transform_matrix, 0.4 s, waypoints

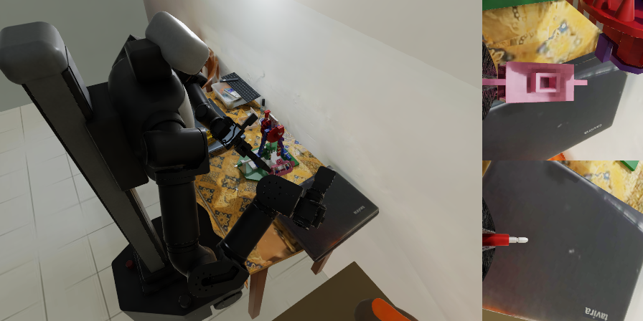R 359 -384 151, 43 26 -87, 52 -86 0, 11. L 363 -108 99, 52 -64 -57, -25 -75 61, 6. Camera -62 -707 959, 30 60 -74, 89 -45 0
right matrix: 0.742 0.516 0.428 0.359 0.447 -0.857 0.257 -0.384 0.500 0.000 -0.866 0.151; gripper: 0.011
left matrix: 0.818 -0.254 0.516 0.363 0.170 -0.750 -0.639 -0.108 0.549 0.611 -0.571 0.099; gripper: 0.006

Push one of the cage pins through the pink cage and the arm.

right matrix: 0.745 0.508 0.432 0.359 0.440 -0.861 0.255 -0.384 0.501 0.000 -0.865 0.151; gripper: 0.000
left matrix: 0.855 -0.077 0.514 0.397 0.105 -0.943 -0.316 -0.109 0.509 0.323 -0.798 0.059; gripper: 0.000
